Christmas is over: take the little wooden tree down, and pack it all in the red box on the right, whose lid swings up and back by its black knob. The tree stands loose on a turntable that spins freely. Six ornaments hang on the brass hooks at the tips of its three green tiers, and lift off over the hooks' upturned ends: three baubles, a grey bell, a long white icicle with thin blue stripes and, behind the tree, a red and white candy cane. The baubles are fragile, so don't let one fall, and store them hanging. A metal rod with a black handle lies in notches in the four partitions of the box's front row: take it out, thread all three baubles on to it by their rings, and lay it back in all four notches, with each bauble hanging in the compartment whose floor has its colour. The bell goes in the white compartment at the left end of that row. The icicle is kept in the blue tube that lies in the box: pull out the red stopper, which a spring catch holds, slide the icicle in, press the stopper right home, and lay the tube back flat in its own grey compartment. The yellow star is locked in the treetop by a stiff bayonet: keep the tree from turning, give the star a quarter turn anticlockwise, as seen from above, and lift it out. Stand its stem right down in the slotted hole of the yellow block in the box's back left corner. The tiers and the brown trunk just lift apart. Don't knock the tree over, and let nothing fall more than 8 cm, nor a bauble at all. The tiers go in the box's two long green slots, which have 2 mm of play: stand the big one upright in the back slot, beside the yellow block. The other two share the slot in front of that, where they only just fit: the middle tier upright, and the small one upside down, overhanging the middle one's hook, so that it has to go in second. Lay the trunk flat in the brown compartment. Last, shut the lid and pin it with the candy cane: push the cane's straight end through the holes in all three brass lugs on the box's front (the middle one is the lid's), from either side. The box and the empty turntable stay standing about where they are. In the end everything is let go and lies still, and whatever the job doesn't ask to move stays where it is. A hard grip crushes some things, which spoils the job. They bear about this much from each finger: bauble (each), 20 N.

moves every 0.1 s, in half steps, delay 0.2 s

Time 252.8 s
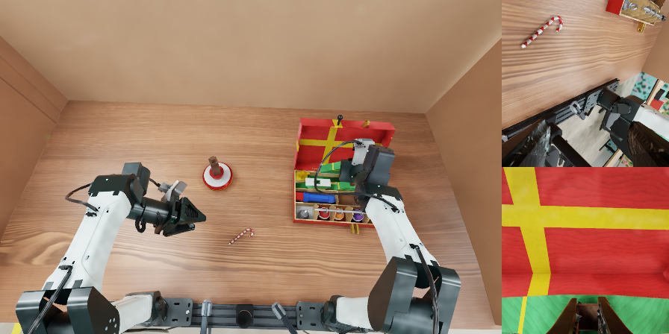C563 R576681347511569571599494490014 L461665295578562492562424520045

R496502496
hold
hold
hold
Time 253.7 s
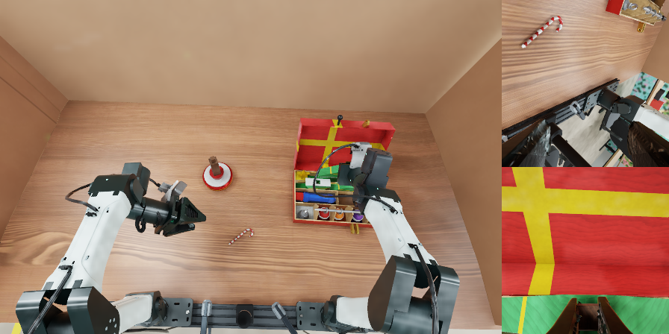C563 R575683346509570571600495492014 L461665295578562492562424520045

R500534500490500503490
R500528502494500500490
R498522506498500498490
R500518506502500498490
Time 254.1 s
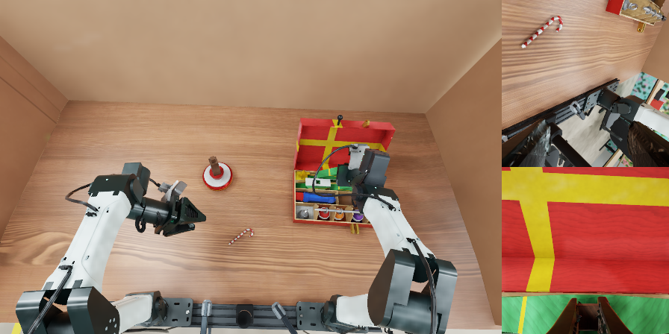C563 R574687346509573568600496492014 L461665295578562492562424520045

R506518504504502498490
R506522502504504500490
R504524500
R504530500
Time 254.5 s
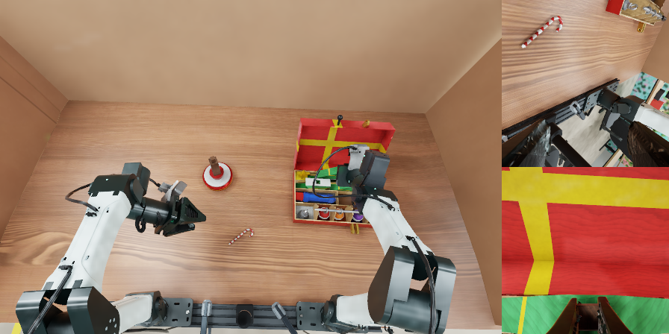C563 R575687347508570571600496494014 L461665295578562492562424520045

R502534498498504498490
R502542496496506498490
R502548494494506498490
R501548490490506499490
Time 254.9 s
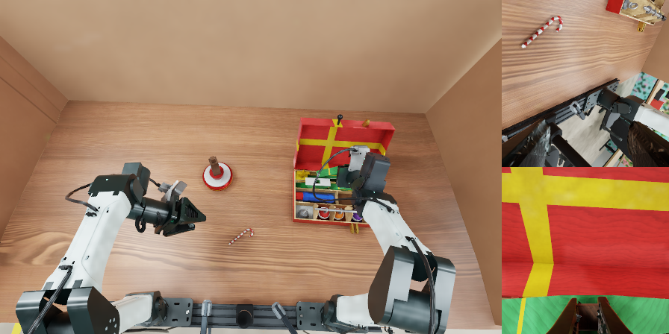C563 R575688348508566575600496493014 L461665295578562492562424520045

R501554490488506501490
R503560488488504503490
R503562488488504505490
R505566488486504509490
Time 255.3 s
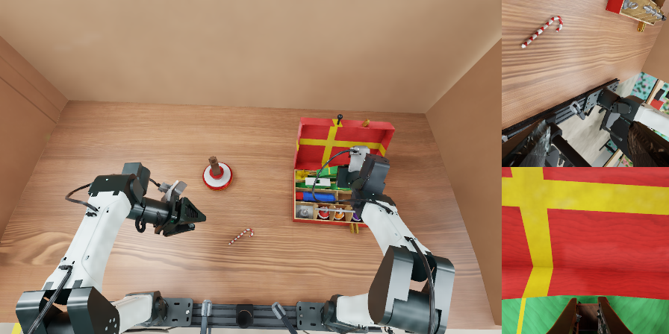C563 R575688348508565576600496493014 L461665295578562492562424520045

R505570486485504511490
R501570488485504511490
R501570488482504509490
R499570488482504507490
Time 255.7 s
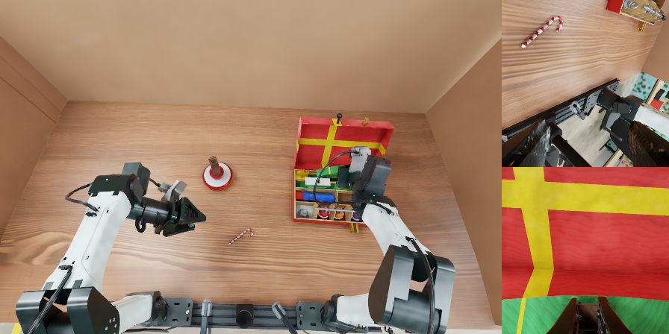C563 R575688348506564577600498494014 L461665295578562492562424520045

R499570484480504505490
R499570482480504505490
R499570482480504505490
R499570482480504505490
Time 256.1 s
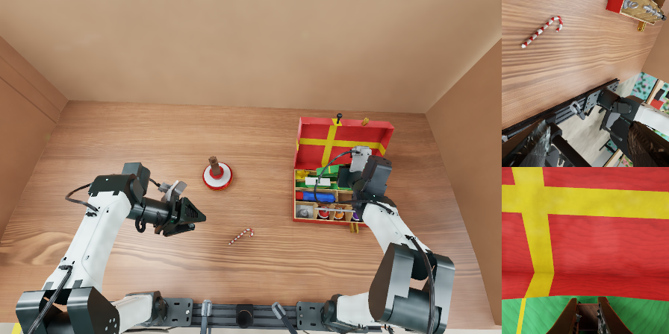C563 R575688349505562578600499494014 L461665295578562492562424520045

R499570480478504505490
R499570480478504505490
R499568480478504505490
R499568480478504505490
R499568480480504505490
R499568480478504505490
R500500500500500500490
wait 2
R502504498
R498486498
R496468498
R496452492492504494490
R499438490489510491490
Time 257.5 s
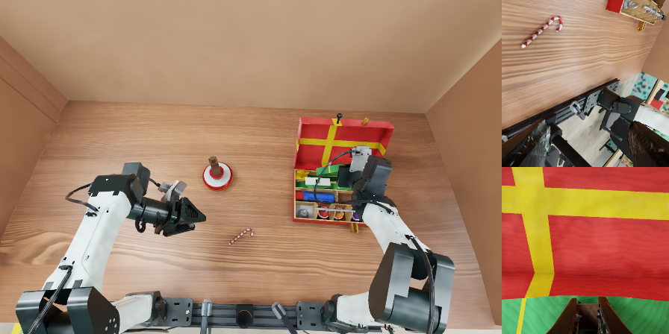C563 R575688348505564577600499495014 L461665295578562492562424520045

R502442504499508488490
R503452510505506490490
R503472510508504492490
R503476510506504494490
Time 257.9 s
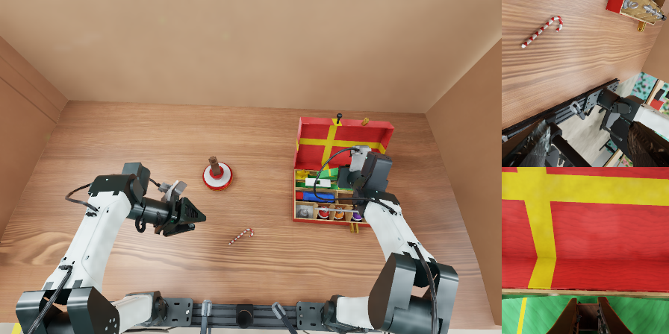C563 R575685346507569572600497492014 L461665295578562492562424520045

R503478510506504494490
R500478508506502496490
R500478508506502496490
R500480508506502496490
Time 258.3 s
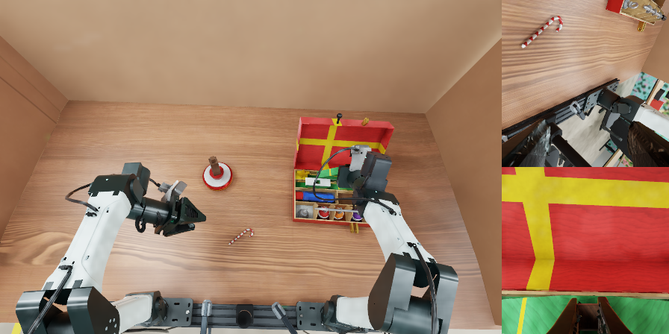C563 R575685346509569572600496492014 L461665295578562492562424520045

R500478508506502496490
R500480506
R500482506
R500482506
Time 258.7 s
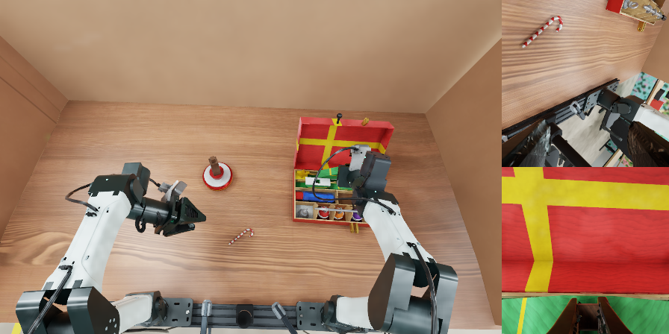C563 R575685346510569572599495491014 L461665295578562492562424520045

R500484506
R500486506
R500488506
R500490504
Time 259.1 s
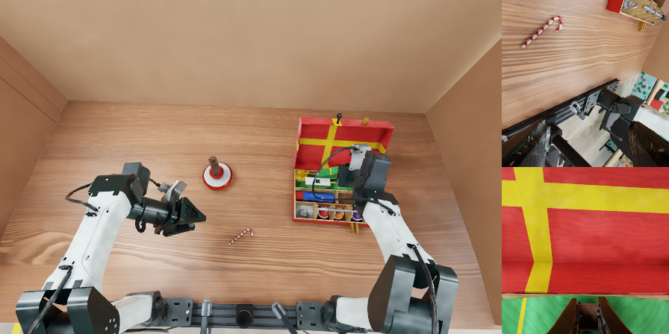C563 R575684346511568572599494491014 L461665295578562492562424520045

R500492504
R500494504
R498498502
R498500502
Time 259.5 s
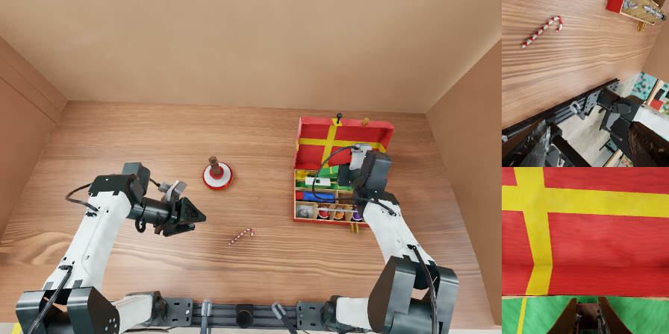C563 R575683346511567573599494491014 L461665295578562492562424520045

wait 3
R500510500496500502490
R500520500
R500528498492500502490
R500536496490500503490
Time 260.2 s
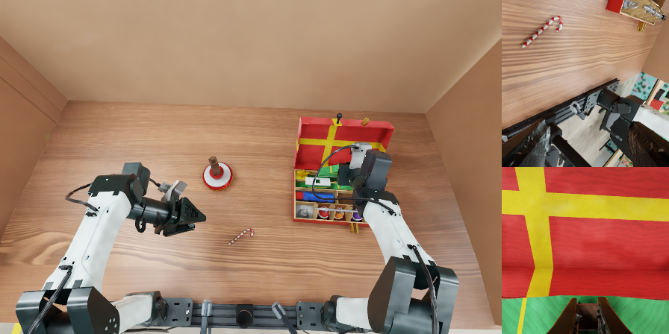C563 R575682347511567574599494491014 L461665295578562492562424520045

R500542496488500503490
R498546496486500503490
R498552496486500503490
R498550496486500503490
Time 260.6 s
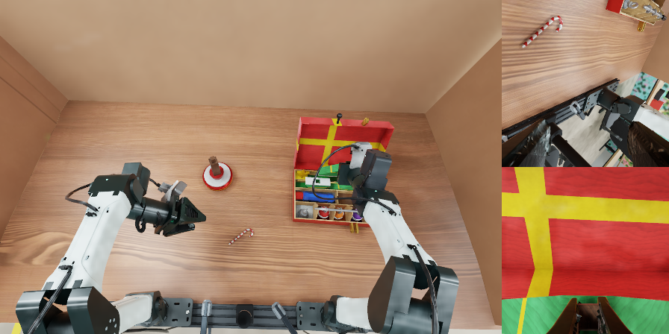C563 R575683347511567573599494491014 L461665295578562492562424520045

R498544494488500503490
R498538494488500503490
R498536494490500503490
R498536496490500503490
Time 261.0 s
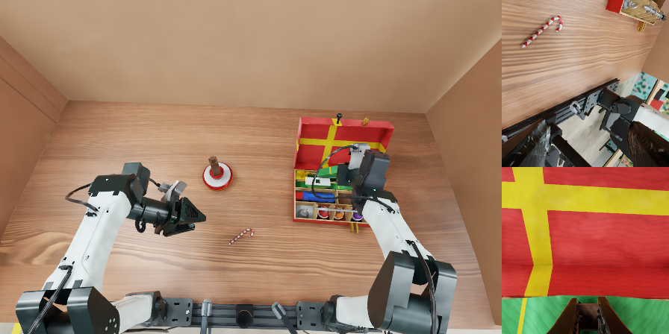C563 R575685347511568572599494491014 L461665295578562492562424520045

R498536494490500503490
R498536496490500503490
R498530496492500502490
R500518496
R500508496
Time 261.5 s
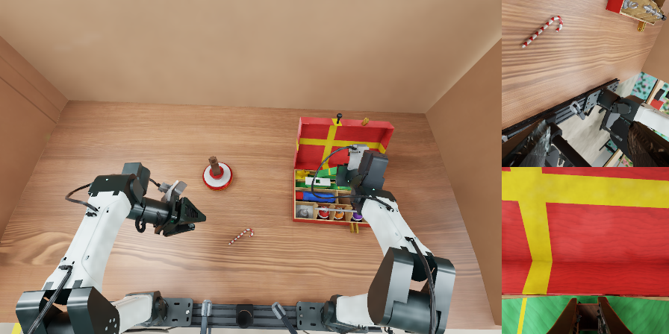C563 R575688347510571570599494491014 L461665295578562492562424520045

R500506496
R500506496
R500506496
R500506496
R500504496
R500506496
R500504496
R500504498
R500504498
R500504498
R500504498
R504504500500502500490
R508506502502502502490
R508506504506502502490
R508506504508502500490
